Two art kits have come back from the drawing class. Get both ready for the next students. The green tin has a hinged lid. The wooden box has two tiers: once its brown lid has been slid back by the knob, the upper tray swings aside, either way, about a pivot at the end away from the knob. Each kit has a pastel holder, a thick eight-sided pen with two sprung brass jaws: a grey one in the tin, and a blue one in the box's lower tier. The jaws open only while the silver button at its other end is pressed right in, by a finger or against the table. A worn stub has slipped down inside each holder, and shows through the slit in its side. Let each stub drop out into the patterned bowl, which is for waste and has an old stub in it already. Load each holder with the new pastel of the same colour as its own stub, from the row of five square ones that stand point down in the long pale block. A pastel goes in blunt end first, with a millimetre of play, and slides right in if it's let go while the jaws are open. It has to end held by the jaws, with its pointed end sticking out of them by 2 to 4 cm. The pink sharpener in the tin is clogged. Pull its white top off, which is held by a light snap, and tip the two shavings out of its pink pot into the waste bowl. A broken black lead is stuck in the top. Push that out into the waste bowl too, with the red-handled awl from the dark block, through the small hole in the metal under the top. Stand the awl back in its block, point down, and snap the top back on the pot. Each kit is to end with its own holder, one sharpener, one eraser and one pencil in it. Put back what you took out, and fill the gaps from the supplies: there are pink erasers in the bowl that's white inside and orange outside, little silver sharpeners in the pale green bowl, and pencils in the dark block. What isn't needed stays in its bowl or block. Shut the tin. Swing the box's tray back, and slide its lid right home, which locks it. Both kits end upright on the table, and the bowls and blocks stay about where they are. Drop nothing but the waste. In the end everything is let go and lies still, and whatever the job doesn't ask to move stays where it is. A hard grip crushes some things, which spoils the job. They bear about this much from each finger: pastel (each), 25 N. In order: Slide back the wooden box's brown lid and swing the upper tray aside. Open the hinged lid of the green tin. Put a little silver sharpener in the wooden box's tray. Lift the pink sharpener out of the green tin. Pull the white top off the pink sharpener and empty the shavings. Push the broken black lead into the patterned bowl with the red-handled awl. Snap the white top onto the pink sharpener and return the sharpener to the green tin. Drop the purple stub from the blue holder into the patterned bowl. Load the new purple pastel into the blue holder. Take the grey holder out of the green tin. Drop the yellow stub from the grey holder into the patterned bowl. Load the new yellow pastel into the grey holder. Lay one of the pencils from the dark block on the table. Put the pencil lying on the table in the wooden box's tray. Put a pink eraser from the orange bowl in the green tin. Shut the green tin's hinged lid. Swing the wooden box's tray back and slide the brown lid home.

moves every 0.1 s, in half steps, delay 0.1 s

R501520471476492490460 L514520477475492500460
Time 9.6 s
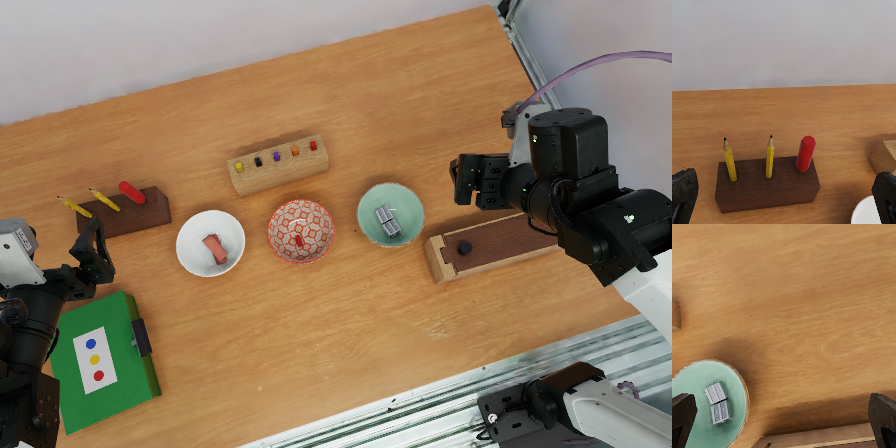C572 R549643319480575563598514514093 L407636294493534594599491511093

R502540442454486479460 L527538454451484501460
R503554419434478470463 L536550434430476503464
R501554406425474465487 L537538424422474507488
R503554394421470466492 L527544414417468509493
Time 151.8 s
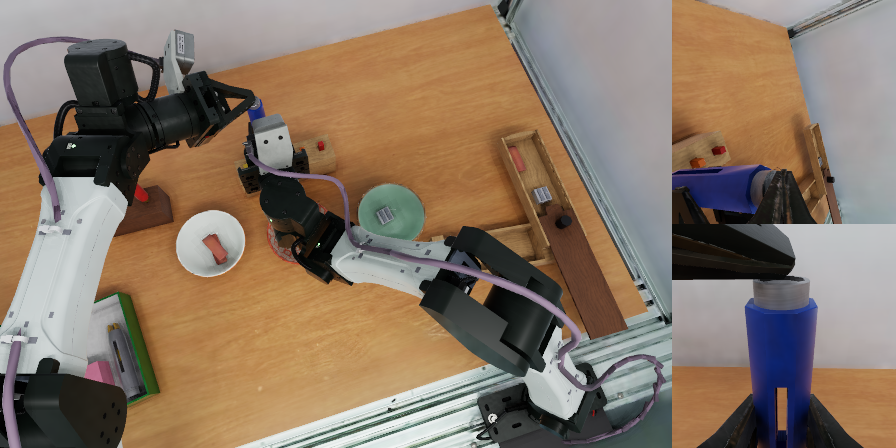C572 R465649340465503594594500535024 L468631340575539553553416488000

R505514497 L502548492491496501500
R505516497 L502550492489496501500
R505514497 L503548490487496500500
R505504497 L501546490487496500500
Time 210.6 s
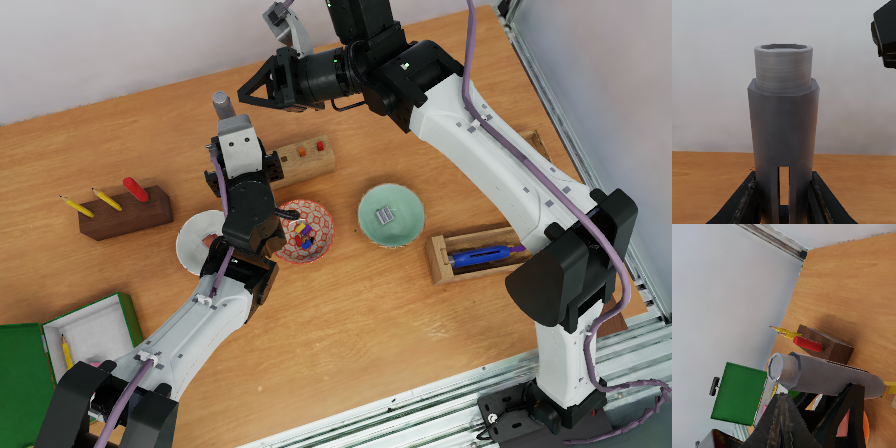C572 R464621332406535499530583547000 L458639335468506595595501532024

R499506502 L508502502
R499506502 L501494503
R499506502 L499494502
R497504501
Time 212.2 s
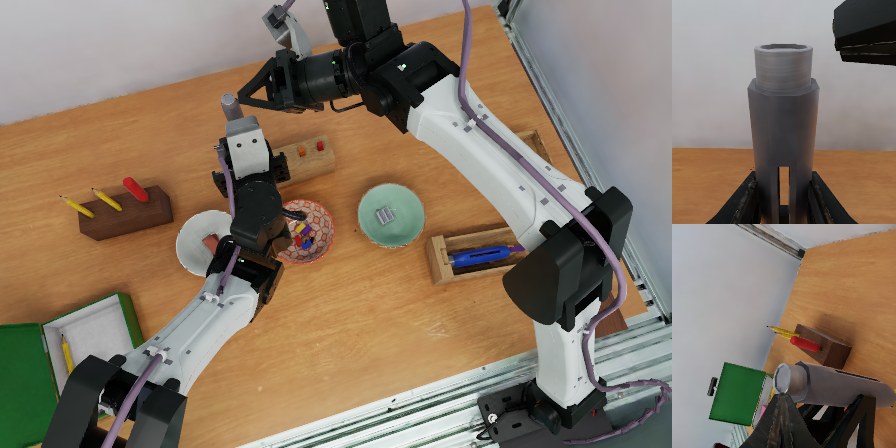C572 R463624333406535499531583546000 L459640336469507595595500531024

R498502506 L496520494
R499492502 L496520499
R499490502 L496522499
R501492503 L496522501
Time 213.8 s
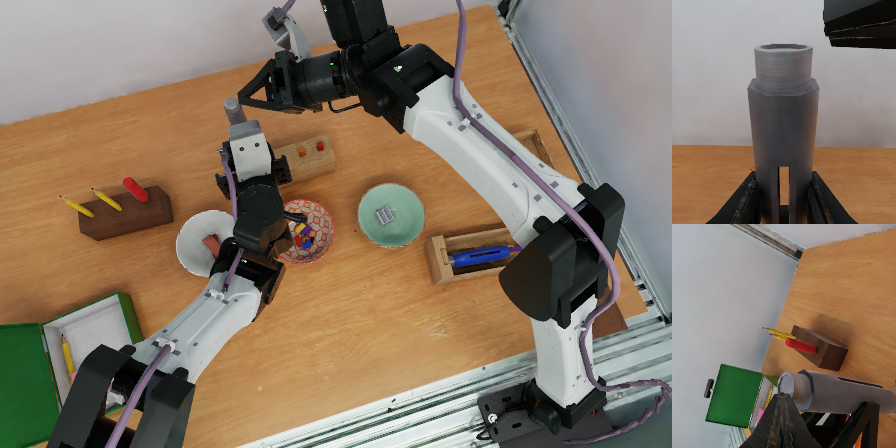C572 R463625334406535499531583546000 L460644336470506595595500530024

L492516498
L496508499
R501496498 L499508497
L498508499
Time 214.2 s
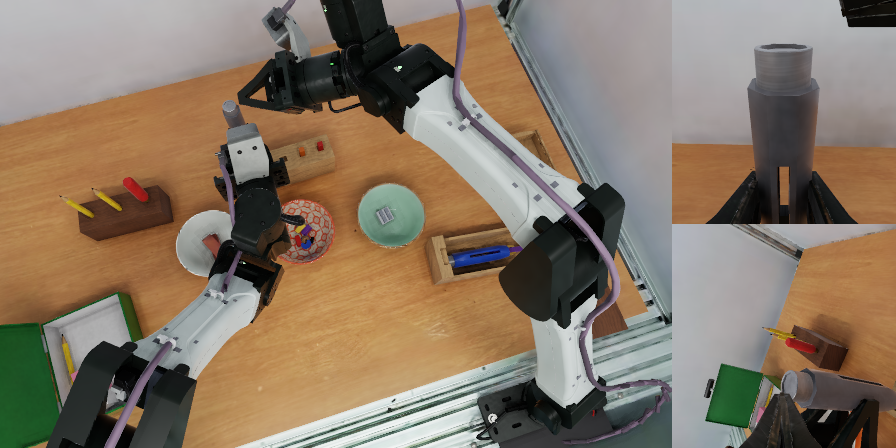C572 R463625334406535499531583546000 L459645336470506595595499530024

L500508500
L498508499
L500506500
L500506500
L500506500
L500506500
L500506500
L500506500
R497502501 L500502500
R496508505 L500498500
R496512507 L497498501
R494516511 L497500503
R494516511 L496500505
R493516508 L496502507
R495516509 L495502509
R495518509 L494502511
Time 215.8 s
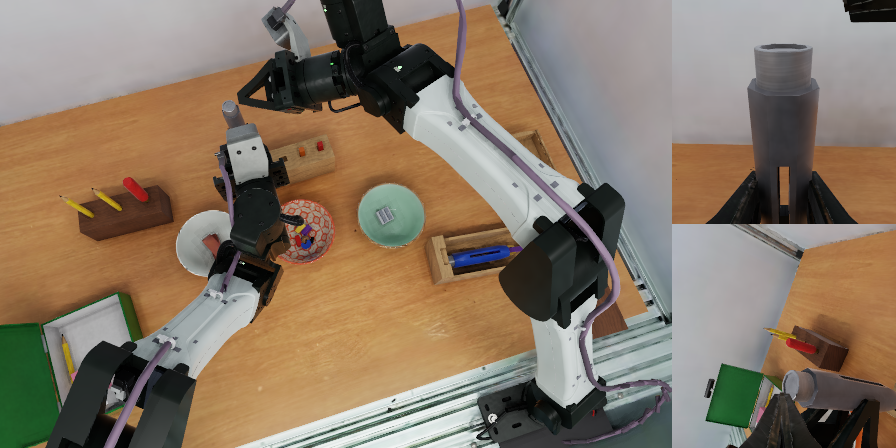C572 R463625334406535499531583546000 L459645336470506595595499530024

R495518509 L495506509
R495518509 L495512509
R495518509 L498510508
R496518507 L498508508
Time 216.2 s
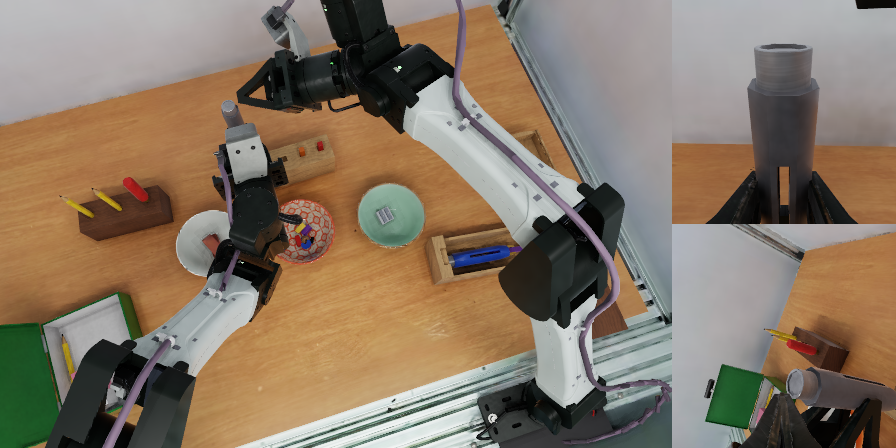C572 R463625334406534499530583547000 L458646336470506595595500530024

R496514505 L498502506
R499504504 L496498505
R499494502 L496498505
R501492503 L496496505
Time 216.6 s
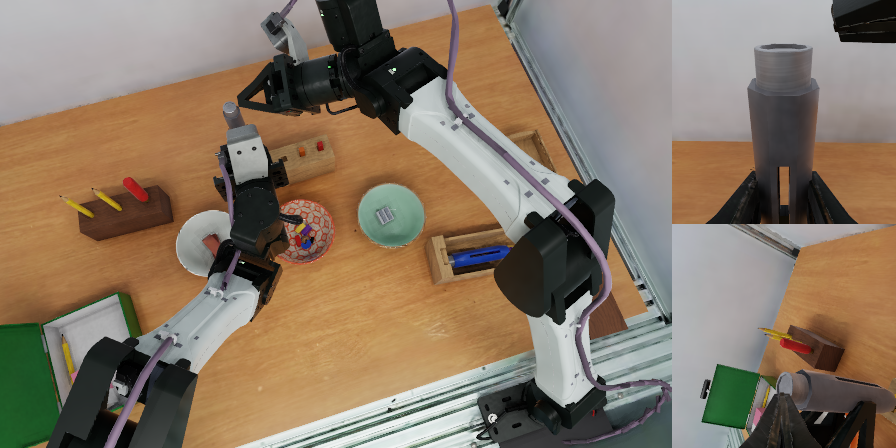C572 R462628335406535499531583546000 L458647337470507595595500530024

R500494500 L498498506
L499496504
L499496502
L502496501
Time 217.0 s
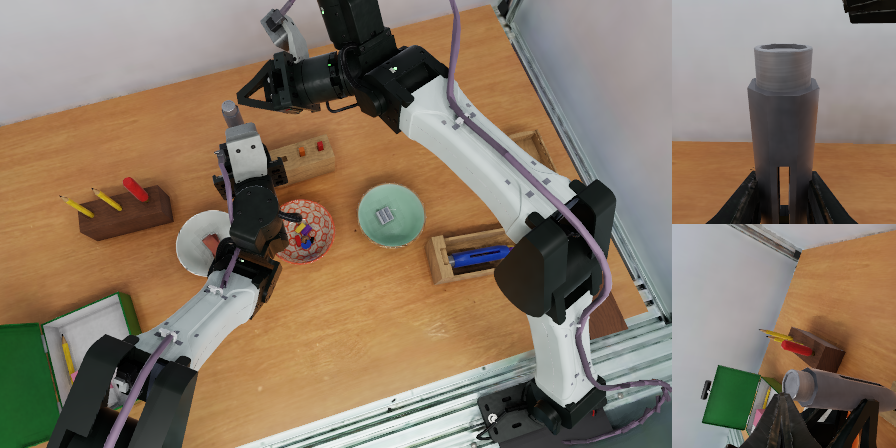C572 R462627335406535499531583546000 L458647337470507595595500530024

L502496501
L502496501
L503496499
L503496499
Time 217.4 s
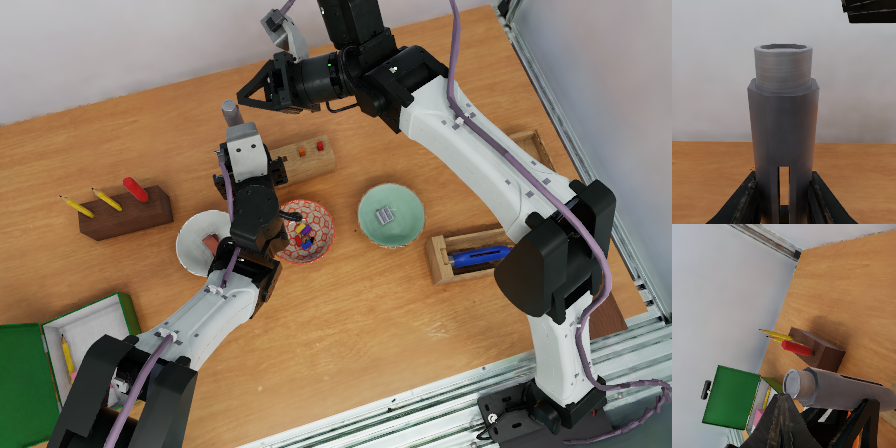C572 R462627335406535499531583546000 L458647337470507595595500530024

L503496499
L503496499
L503496499
hold
R486496498 L503498499
R470490497
R465490499 L500498500
R465500497 L500496500
R475526492492502493500 L502498501
R485542493490504493500
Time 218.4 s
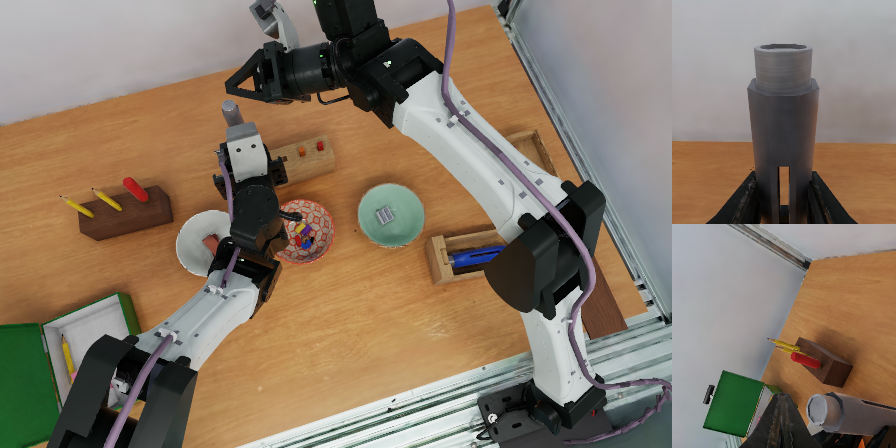C572 R459623336405532500527582551000 L458647337470507595595500530024

R492546498490504493500 L500500500
R494550498490506493500 L500502500
R494554498492504493500
R494554498493504496500
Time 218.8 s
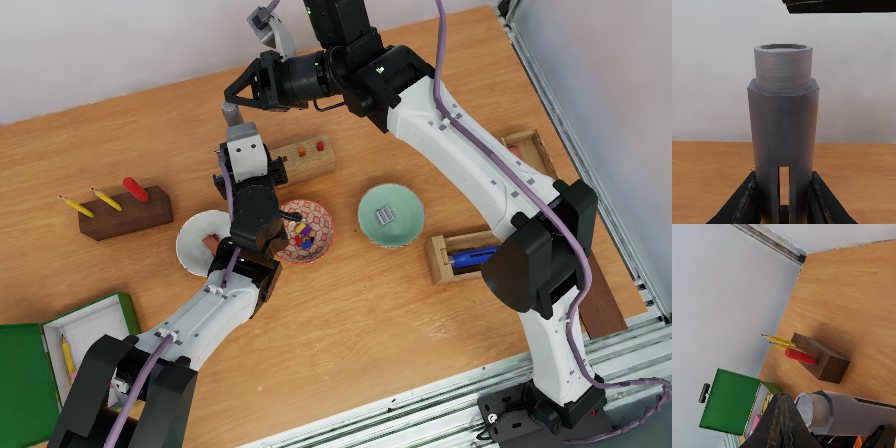C572 R458628336406534499529582549000 L458647337470507595595500530024

R494540498494504498500
R495542496495504496500 L500506500
R498542493493504496500 L500506500
R499544491492504493500 L501504498
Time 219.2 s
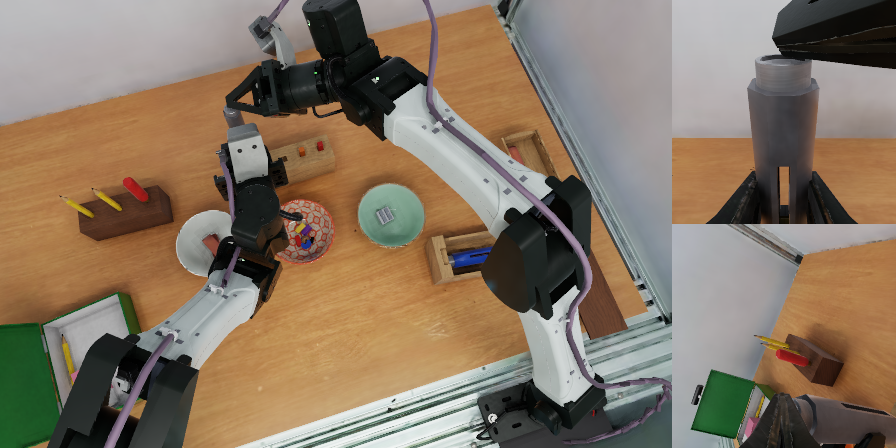C572 R457632336405532500528582550000 L458649337470509595595501530024

R501542492490504493500 L501502498
R501532490490504493500 L501490498507500498490
R501534490490504493500 L501486498508500496490
R504540489490504493500 L501486498508500496490
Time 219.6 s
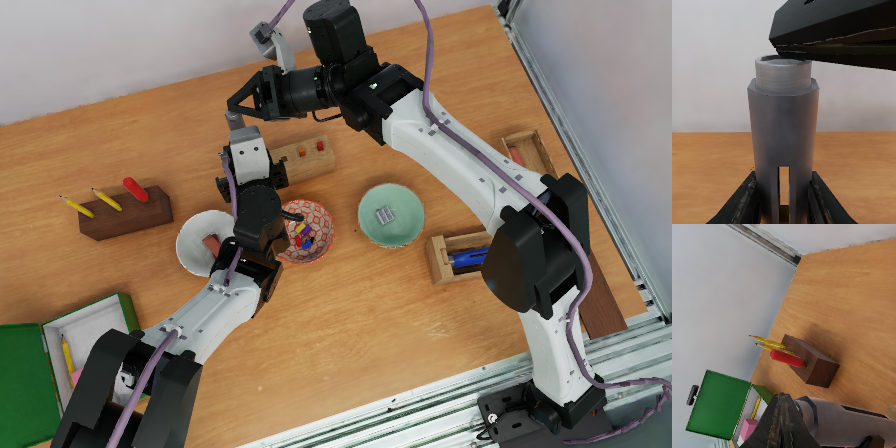C572 R457634337405532500527582551000 L458651338469510595595503531024

R506544489488504492500 L501486498509500497490
R506542487487504489500 L501484498509502499490
R506540487485504489500 L501482498509502499490
R506538487485504489500 L501480498509502497490
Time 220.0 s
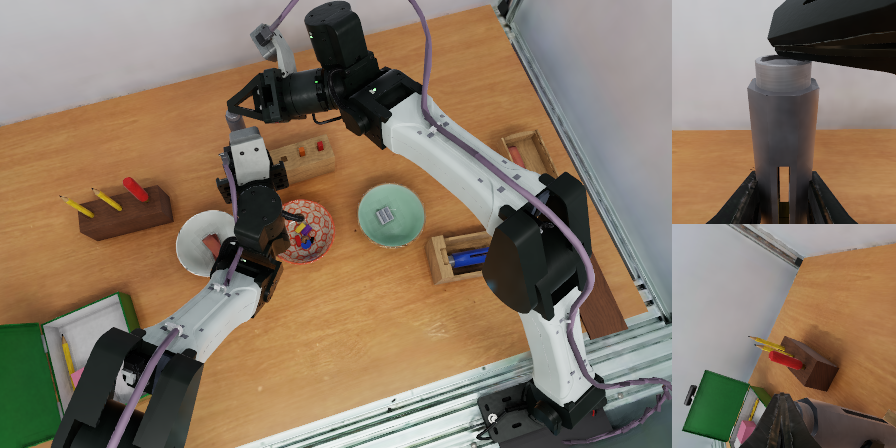C572 R457635337405530501526581552000 L458652337469510595595503531024

R506538487485504489500 L501480498509500497490
R506536487485504489500 L500478500509500499490
R507536490485504489500 L500478500509500499490
R507534490485504487500 L500478500507500498490
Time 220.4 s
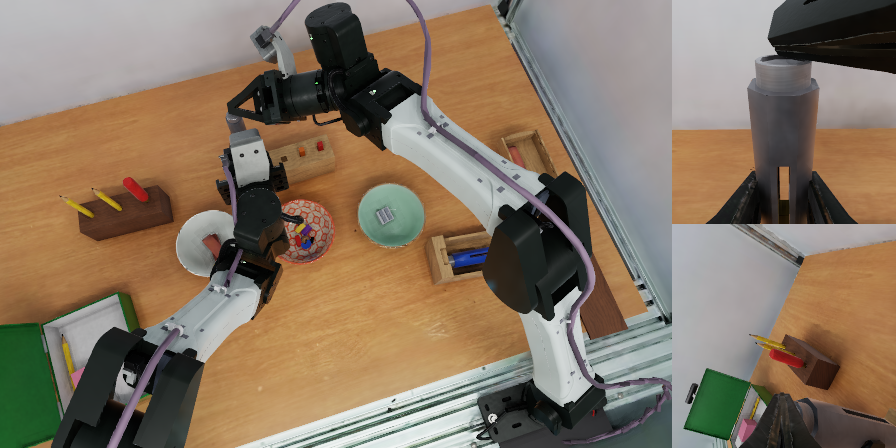C572 R457635336405530500525582552000 L458652337470510595595502530024

R505534491487504489500 L499478502507500498490
R505532491487504489500 L499478502508500496490
R503530490489502490500 L499478502508498496490
R501530492490500491500 L497478501508498496490
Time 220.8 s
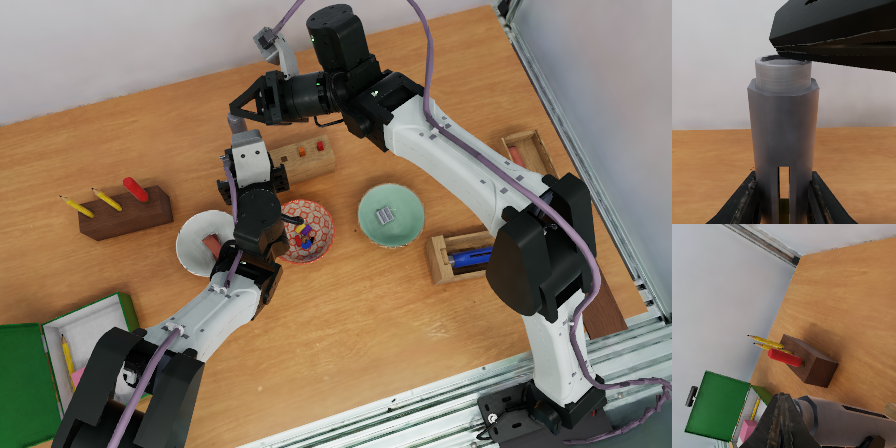C572 R458635336405531501528582550000 L458653337471510595596503529024

R498526493492498493500 L497478501508498496490
R498524493494498494500 L497476501508498496490
R498522493493498496500 L497476501508498496490
R498520493495498496500 L497476501508498496490
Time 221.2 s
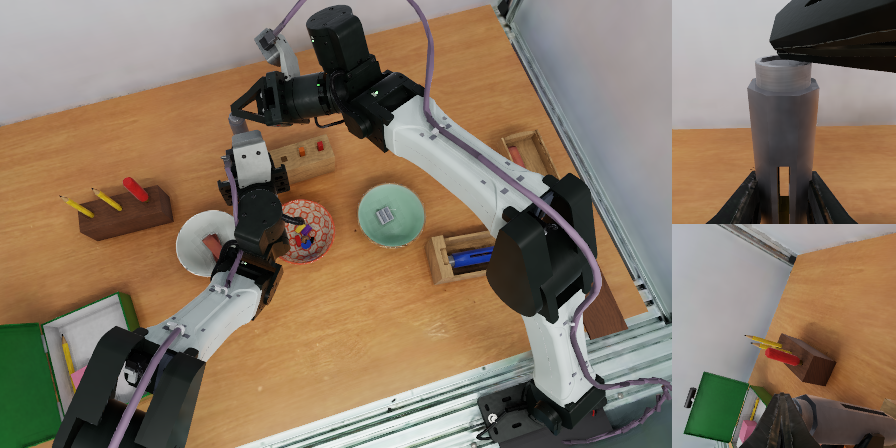C572 R458636336405532502529582549000 L458653337471510595596503529024

R498520493495498496500 L497476501507498498490
R498520493495498496500 L497476501507498498490
R498520493495498496500 L497476501507498498490
R498520493495498496500 L497478501507498498490
R498520493495498496500 L497478501507498498490
R498522493495498496500 L497478501507498498490
R498522493495498496500 L497480501507498498490
R498522493495498496500 L499480502505500497490
R500522494495498496500 L499482502
R499524496494498494500 L499484502
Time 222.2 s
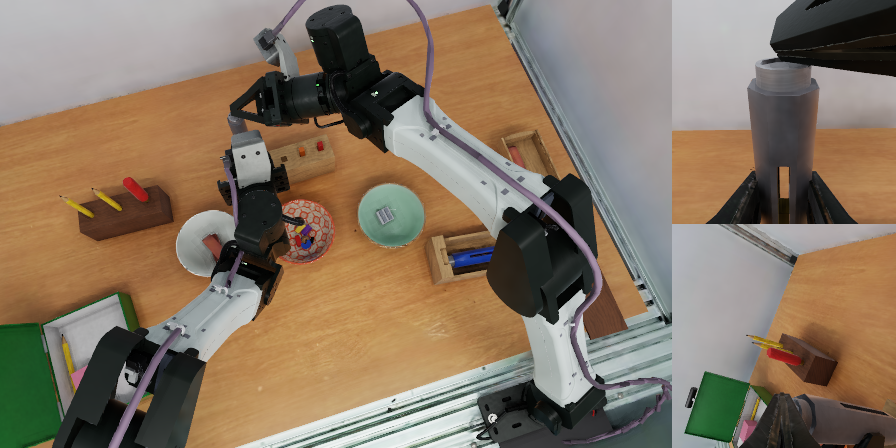C572 R458636336405532502529582549000 L458652337470510595596502530024

R499524496494498494500 L499484502
R499524496494498494500 L499484502
R499524496495498496500 L499486502
R499524496495498496500 L499486502
R499524496495498496500 L499486502
R499524496495498496500 L499486502
R499524496495498496500 L499488502
R499524496493498496500 L499490502
R499526496493498496500 L499490502
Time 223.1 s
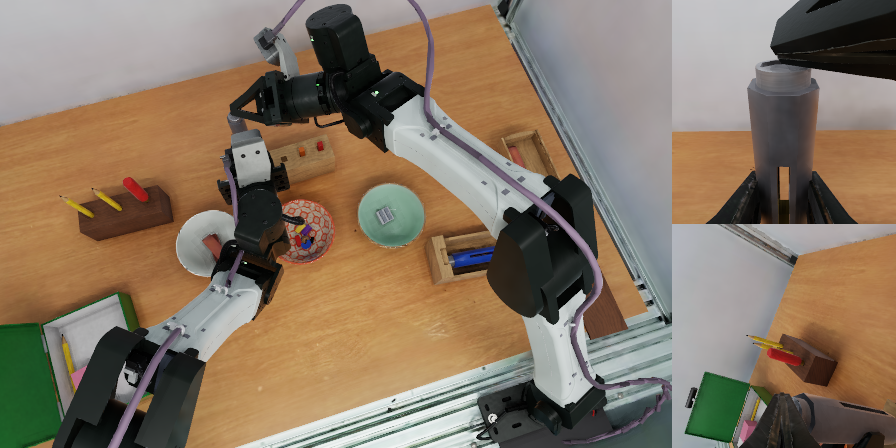C572 R458635336405532502529582549000 L458652337470509595595502530024

R499526496493498496500 L500492500
R500526494493498496500 L500492500
R498526493494498494500 L500492500
R499526496494498494500 L500494500
R499528496494498494500 L500494500
R499530496494498494500
R499530496494498494500
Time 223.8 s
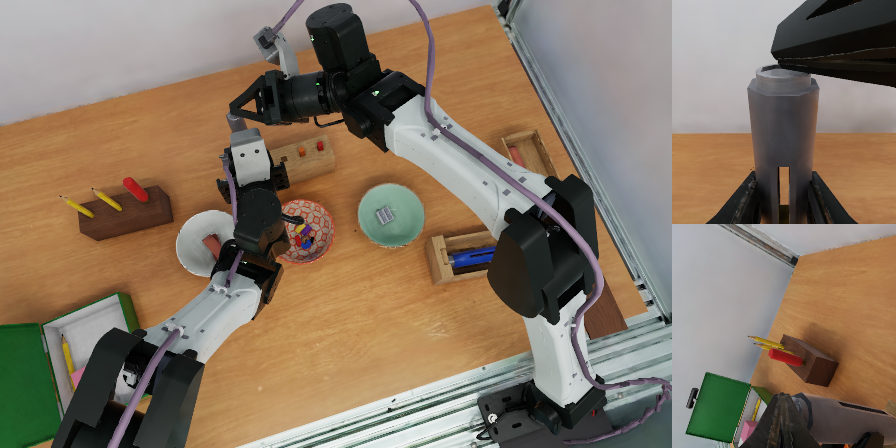C572 R458635336405532502529582549000 L458651337471508595596501529024

R499530496494498494500
R499528496494498494500
R499526496494498494500
R499524496494498494500
R499522496494498494500
R499520496494498494500 L500504500
R501520498494498494500 L500508500
R501518498494498494500 L500512500
R501516498494498494500 L500514500
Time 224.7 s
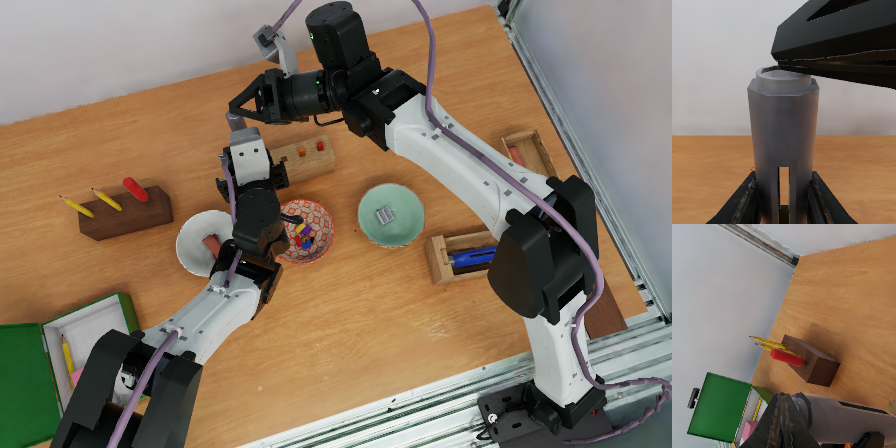C572 R458634336405532502529582549000 L458650337471508595596501529024

R501516498495498496500 L500518500
R498514499495498496500 L498522499
R498514499495498496500 L498524499
R500512500495498496500 L498524499
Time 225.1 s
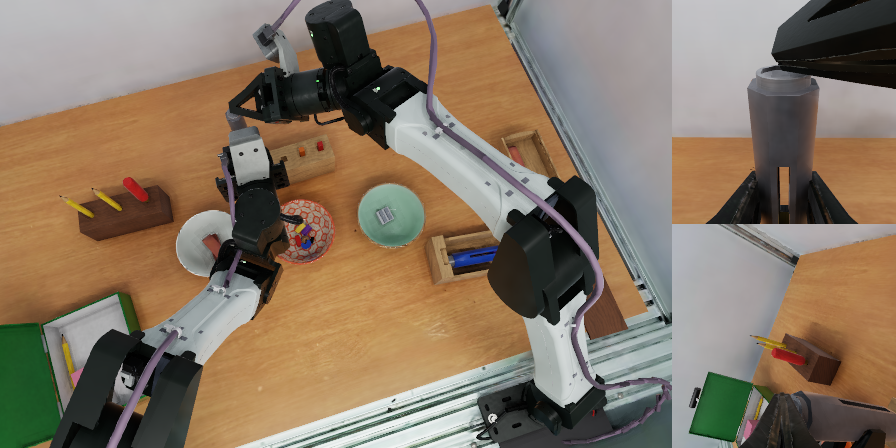C572 R458633336405532502529583548000 L459649337471507595596500529024

R500512500495498496500 L498526499
R499510502 L498528499
R499508502 L498528499495498503490
R499508502 L498530499495498503490
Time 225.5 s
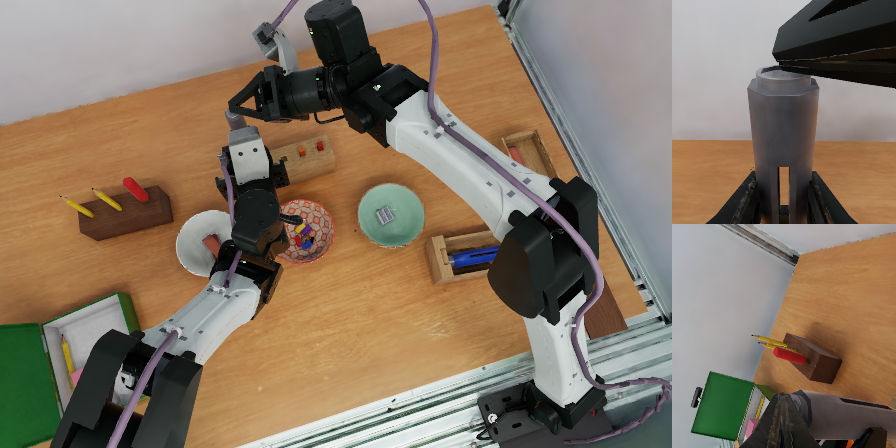C572 R458632335406533502530583548000 L459648337471506596596499529024

R499508504 L498532499492498504490
R498508506 L498534499492498504490
R498502506 L498534499492498504490
R498496506 L498534499492498504490
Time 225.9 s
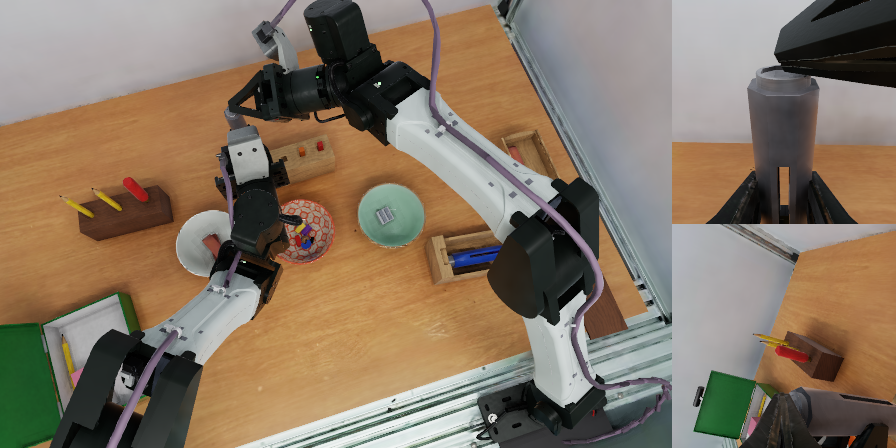C572 R458632335406534501531583547000 L459648337471504596596498529024

R498492508 L498534499491498503490
R497490510 L498536499490498505490
R494484511 L498536499488498505490
R493480515505498504500 L500536500488500505490
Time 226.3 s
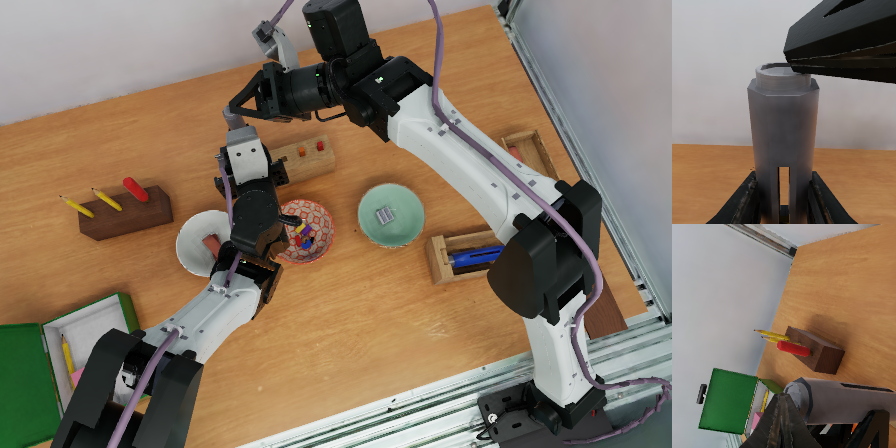C572 R459631334407536500533584544000 L458647337470503595595497530024

R501476515506498506500 L502534501488500505490
R507472517510498507500 L504534499488502505490
R507472519511498510500 L506534500488504505490
R510468522515500511500 L513532500488506505490
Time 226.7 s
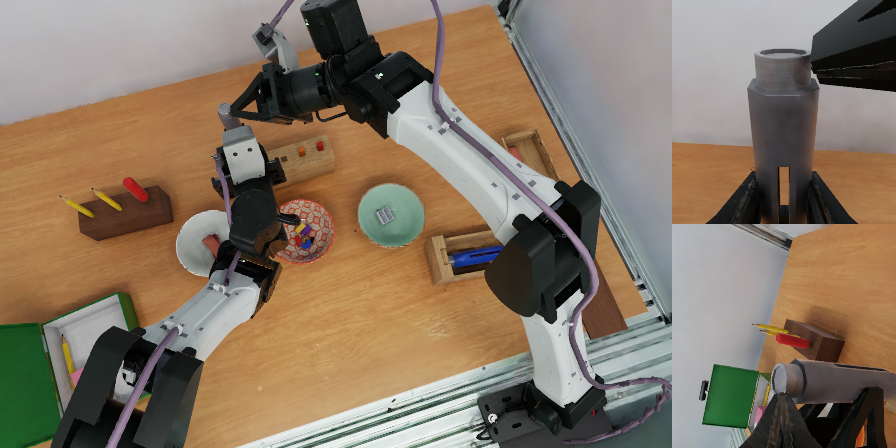C572 R460632333408540498536584540000 L456647337467503595594497533024

R510456526520498515500 L517532499488506505490
R512446527524498518500 L515532499488506505490
R514430530527498521500 L513532498488506505490
R514426530529498522500 L509530499488504505490
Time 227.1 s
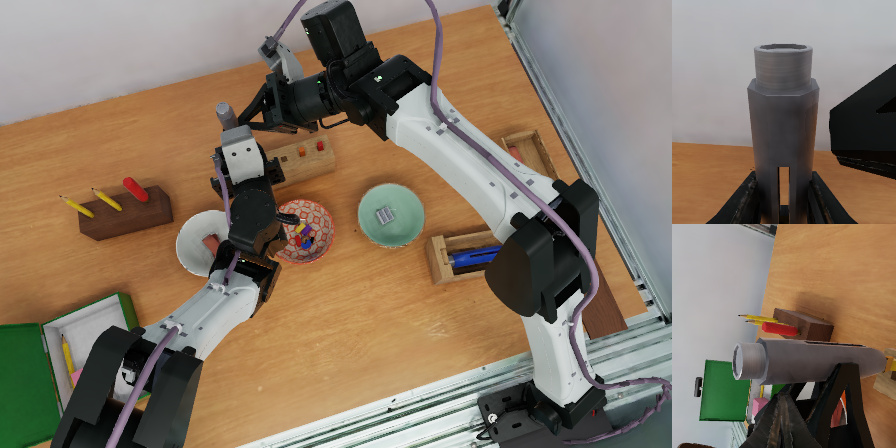C572 R461637331410544496540585535000 L456647337467503595594497533024

R510416528530496524500 L507530498488504505490
R505406525534496526500 L507528498488504505490
R499402523533496527500 L505528497490502505490
R498402520533494527500 L503526497490502505490
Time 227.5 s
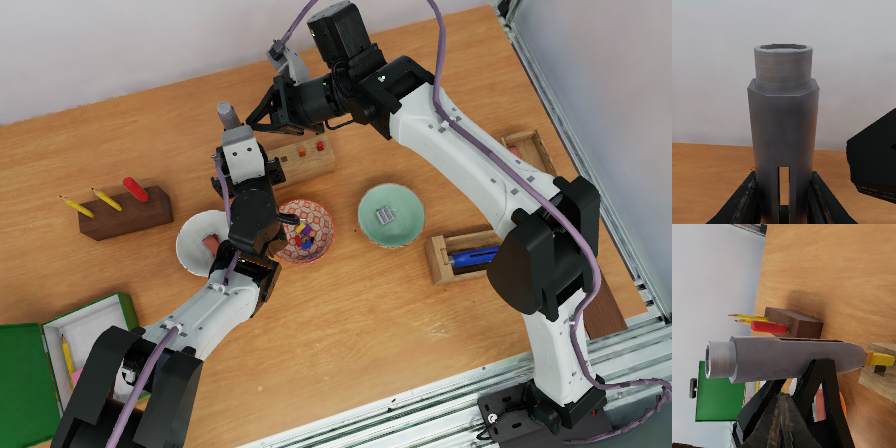C572 R463640332411546496542584533000 L457647338468503595595497532024

R497396522535494528500 L503526497491502503490
R497394522535494528500 L503524497491500503490
R495394522535496528500 L501524496492500504490
R492400518531496527500 L501520498493500502490
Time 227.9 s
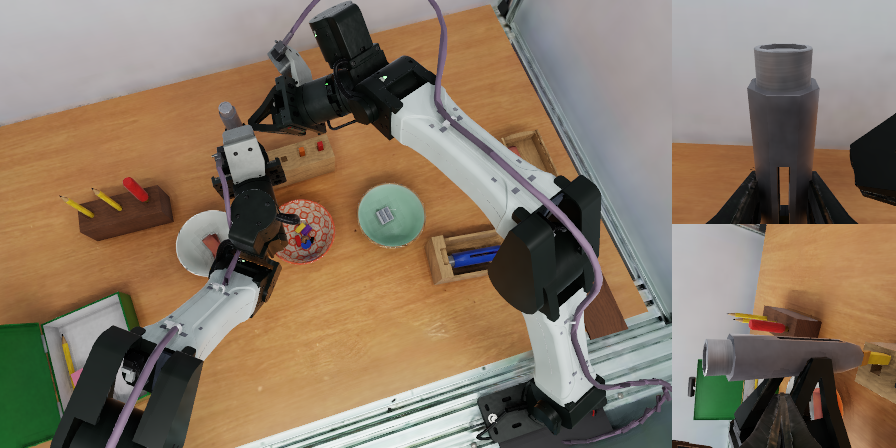C572 R464639333411545496541584535000 L457648338469503595595497531024

R489416515528496524500 L501520498493500502490
R486444512520498517500 L501518498495500503490
R488478511511500510500 L501514498
R493504510 L498490499
